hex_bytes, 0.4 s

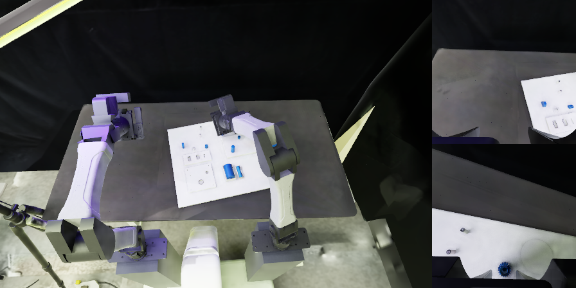R 14 884 665, -26 75 61, 92 0 40, 36. L -308 693 515, -4 66 75, 100 0 6, 73. Camera 926, -1 83 56, 100 2 0

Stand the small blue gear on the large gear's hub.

7F17FF80D800800800840800800800800800800035
